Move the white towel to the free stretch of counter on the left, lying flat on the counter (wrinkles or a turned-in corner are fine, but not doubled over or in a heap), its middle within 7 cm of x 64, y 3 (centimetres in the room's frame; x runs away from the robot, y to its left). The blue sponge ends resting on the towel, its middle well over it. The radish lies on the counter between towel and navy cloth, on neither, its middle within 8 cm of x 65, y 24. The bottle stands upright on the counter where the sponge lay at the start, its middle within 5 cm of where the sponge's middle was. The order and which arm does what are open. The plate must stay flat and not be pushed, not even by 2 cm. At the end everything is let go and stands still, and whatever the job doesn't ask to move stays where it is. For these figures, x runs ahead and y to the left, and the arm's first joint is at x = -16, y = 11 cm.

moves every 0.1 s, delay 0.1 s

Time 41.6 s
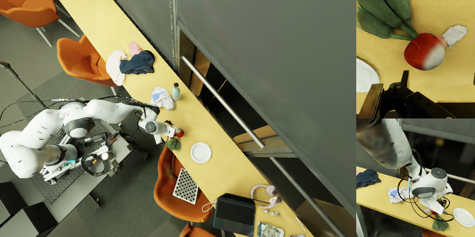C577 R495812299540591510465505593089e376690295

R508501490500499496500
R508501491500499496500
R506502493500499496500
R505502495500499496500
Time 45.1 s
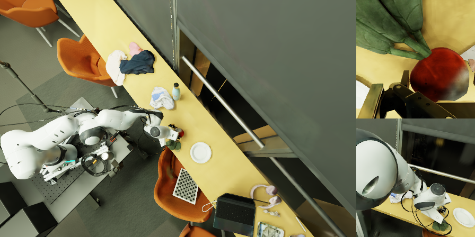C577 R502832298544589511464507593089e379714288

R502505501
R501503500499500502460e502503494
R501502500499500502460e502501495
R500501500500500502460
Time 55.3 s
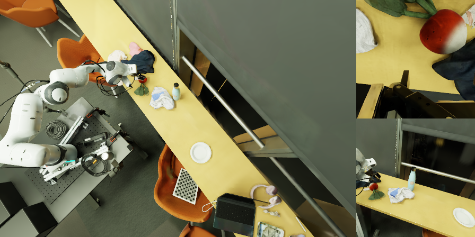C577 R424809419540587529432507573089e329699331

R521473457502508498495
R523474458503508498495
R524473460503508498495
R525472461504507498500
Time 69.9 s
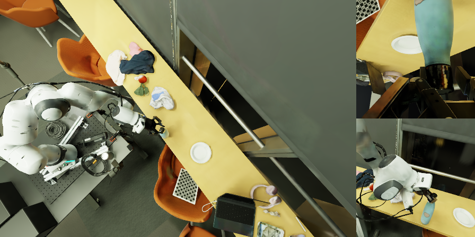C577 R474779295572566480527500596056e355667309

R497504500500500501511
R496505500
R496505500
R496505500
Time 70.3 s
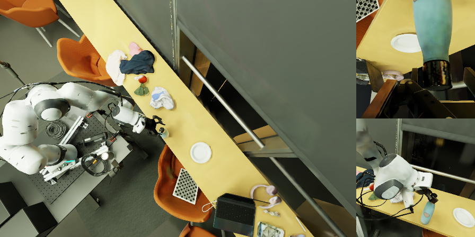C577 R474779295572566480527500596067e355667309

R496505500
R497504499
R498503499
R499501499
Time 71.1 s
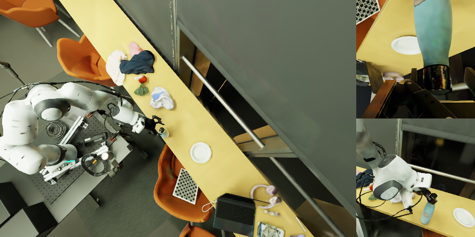C577 R473779295572567480527500596074e353666310

R477455506500499500508
R473450507501499501514
R471450507501499502508e447465508
R477463503501500502505e458475507
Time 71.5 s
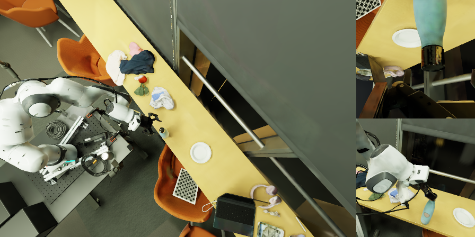C577 R468767298573566480527500596089e345660312

R483477501
R490491498
R497496495
R500497494
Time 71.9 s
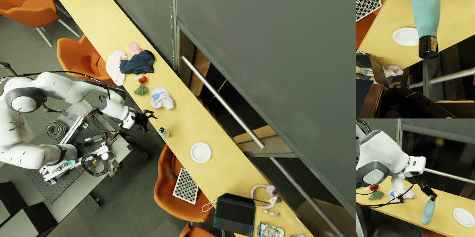C577 R463762299572567480527500596089e337656314

R502495496
R502495498
R501496501
R500497503
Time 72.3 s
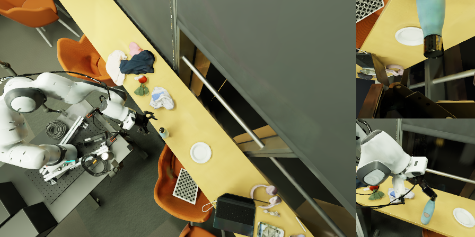C577 R464761297572567479527501596089e337656314

R499498503
R500499503
hold
hold
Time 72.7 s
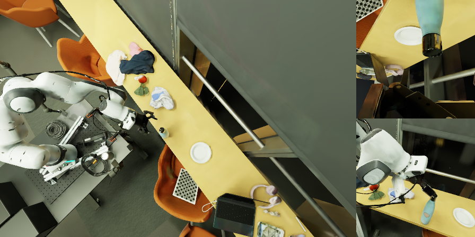C577 R463761298572567480527500596089e337655313

hold
hold
hold
hold
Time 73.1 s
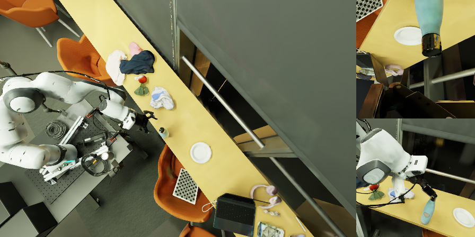C577 R463761298572567480527500596089e337655313

hold
hold
hold
hold
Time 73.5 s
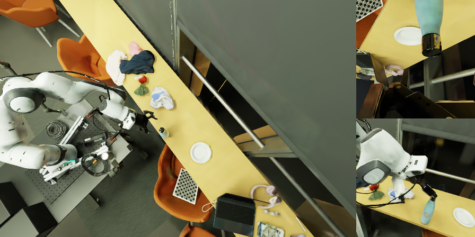C577 R463761298572567480527500596089e337655313

hold
hold
hold
hold
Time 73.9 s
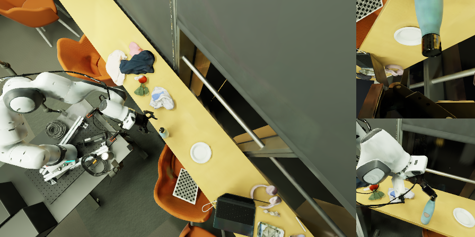C577 R463761298572567480527500596089e337655313

done
